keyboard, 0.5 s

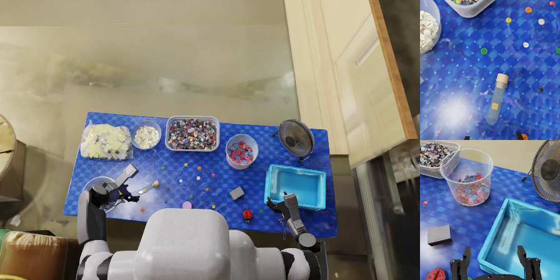R 308 1263 197, -22 61 76, 96 0 28, 70. L -346 1320 230, 27 93 24, 72 -3 -69, 70. Camera 1419, 1 94 34, 100 -1 0

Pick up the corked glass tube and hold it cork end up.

L> d18 f25 w8 k6 e16 j12
